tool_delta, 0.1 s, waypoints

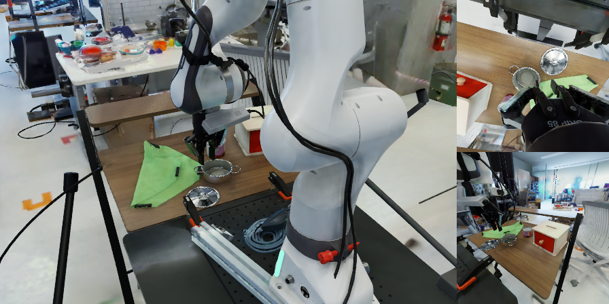R -65 646 996, -1 100 3, -77 1 -64, 36. Camera 743, 0 53 85, 100 0 0

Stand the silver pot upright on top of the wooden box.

R488494503498503489499
